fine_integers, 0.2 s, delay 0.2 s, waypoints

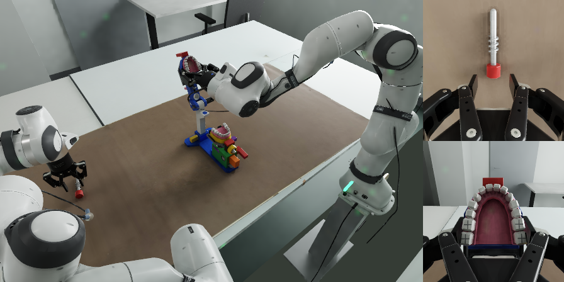R 619 39 355, 100 0 -2, 0 -100 2, 73. L 589 595 63, -7 1 -100, -18 -98 0, 52. Camera -175 522 868, 57 -42 -70, -59 -81 0
61890,3898,35478,22421,239,21880,7255,58935,59541,6315,-31229,2826,1182,5191

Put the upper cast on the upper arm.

62181,3877,34970,20934,171,23570,3280,58963,59537,6288,-31258,2806,1166,5199
